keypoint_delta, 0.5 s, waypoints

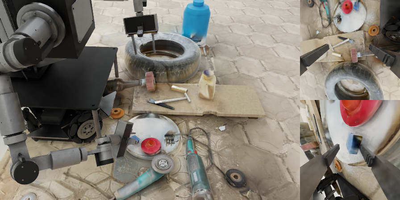R -86 919 802, 29 70 65, -28 71 -64, 45. L -25 615 1119, 14 95 -28, -97 19 17, 91. Camera 970, 0 64 77, 100 0 0

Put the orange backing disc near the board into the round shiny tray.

R512397398499503497501497502 L500500500496501501504499499
